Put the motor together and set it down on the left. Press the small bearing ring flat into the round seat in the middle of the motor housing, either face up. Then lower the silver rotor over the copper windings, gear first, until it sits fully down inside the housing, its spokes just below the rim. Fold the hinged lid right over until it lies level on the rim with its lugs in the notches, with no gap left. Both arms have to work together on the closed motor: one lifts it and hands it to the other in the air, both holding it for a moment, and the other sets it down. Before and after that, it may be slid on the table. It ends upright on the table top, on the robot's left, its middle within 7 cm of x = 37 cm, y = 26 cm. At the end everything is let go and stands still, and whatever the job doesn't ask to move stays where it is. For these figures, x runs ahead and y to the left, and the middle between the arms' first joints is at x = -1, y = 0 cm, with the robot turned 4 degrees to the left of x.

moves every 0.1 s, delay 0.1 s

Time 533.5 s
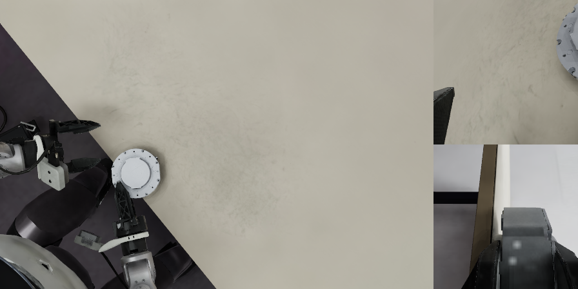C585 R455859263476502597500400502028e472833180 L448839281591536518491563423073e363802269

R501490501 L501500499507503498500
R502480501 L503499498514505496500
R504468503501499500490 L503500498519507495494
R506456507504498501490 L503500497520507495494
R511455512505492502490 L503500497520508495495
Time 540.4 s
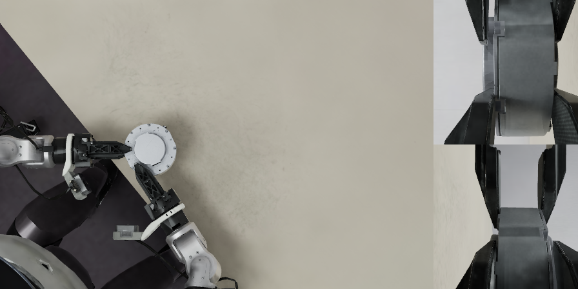C585 R465838271444501583500400501042e489820192 L462838276600504502496600499027e375817271

R501504499 L501495500
R501505499 L501494501
R501505499 L501495501
R500504499 L501496501
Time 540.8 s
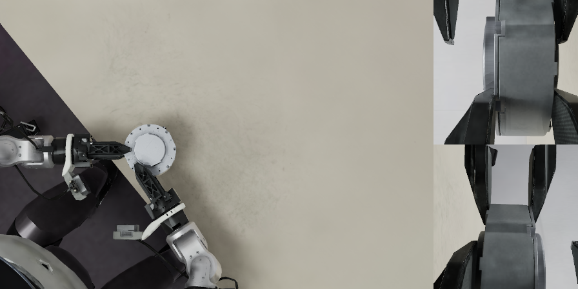C585 R465838271445501583500400501054e489819192 L462838276600504502496600498027e374817271

R504503491 L501497501
R509502483 L501498500
R516501473
R519499469
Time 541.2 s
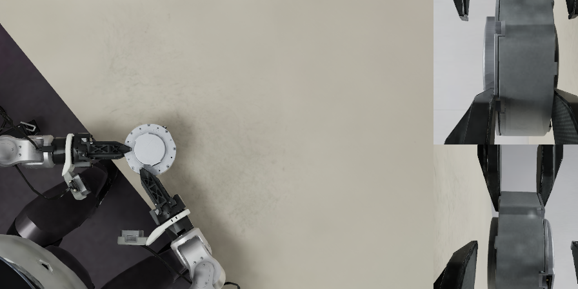C585 R468839267445502584500400502054e490818189 L462838276600503502497600498027e374817271

R515499476
R517500476 L491500508500496500490
R521500472 L482500515500492500490
R517501478 L484500514500493500490
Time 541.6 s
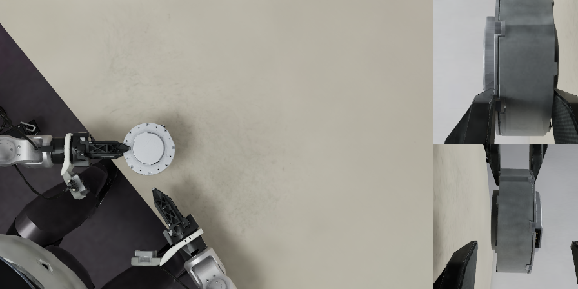C585 R475838258445501583500400501054e491814184 L461838277600503504497600499027e374817270

R511501485 L481500517500491499490
R509501488 L475500520500488499490
R510502487 L470503525499486500490
R507502491 L470501527500485500490
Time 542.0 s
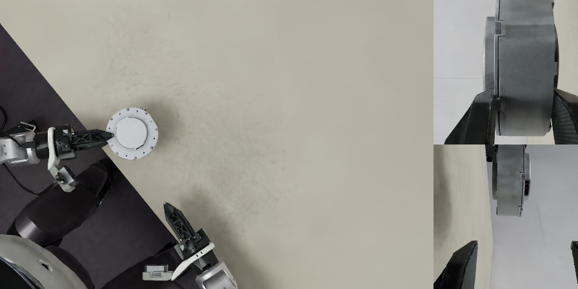C585 R479838252444500583500400501054e492811182 L453838284599503517497600498027e369813269

R504502495 L469500527500485499490
R502502498 L467503527500485501490
R502502498 L467502528500485500490
R502502498 L466502529500485500490
